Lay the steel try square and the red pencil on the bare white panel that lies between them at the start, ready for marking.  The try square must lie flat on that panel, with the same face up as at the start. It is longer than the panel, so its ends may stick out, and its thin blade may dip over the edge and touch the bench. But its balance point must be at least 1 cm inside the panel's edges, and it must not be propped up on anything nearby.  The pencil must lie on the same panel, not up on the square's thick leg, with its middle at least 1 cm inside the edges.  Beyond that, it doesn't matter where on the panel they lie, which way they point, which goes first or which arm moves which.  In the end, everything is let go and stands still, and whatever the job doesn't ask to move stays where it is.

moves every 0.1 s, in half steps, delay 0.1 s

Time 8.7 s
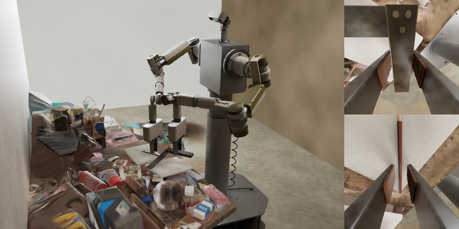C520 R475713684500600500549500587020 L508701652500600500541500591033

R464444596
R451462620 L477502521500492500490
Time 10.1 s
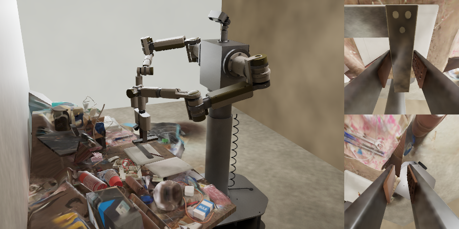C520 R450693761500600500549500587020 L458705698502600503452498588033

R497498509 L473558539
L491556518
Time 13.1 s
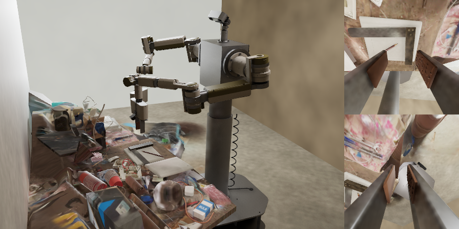C520 R449693763500600500549500587020 L456689697501600503448498585049

hold
hold
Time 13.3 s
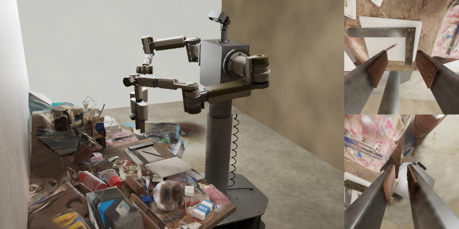C520 R449693763500600500549500587020 L456689697501600503448498585049

hold
hold
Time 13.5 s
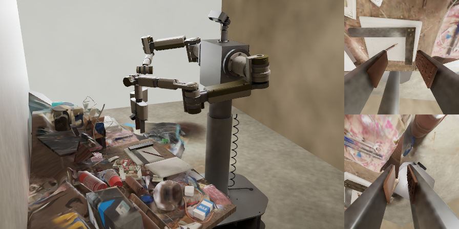C520 R449693763500600500549500587020 L456689697501600503448498585049

hold
hold
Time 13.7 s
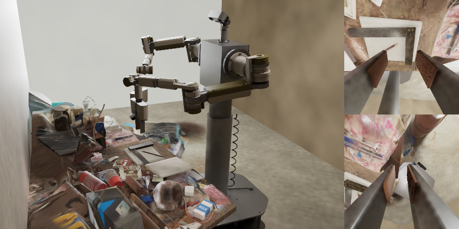C520 R449693763500600500549500587020 L456689697501600503448498585049

hold
hold
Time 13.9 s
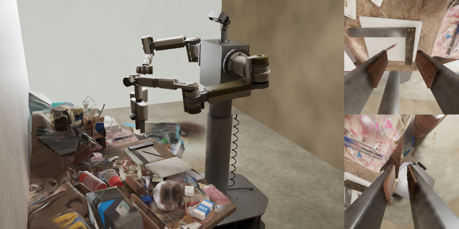C520 R449693763500600500549500587020 L456689697501600503448498585049

hold
hold
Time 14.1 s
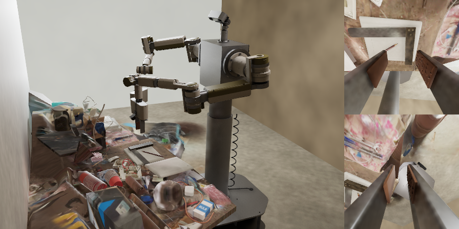C520 R449693763500600500549500587020 L456689697501600503448498585049

done
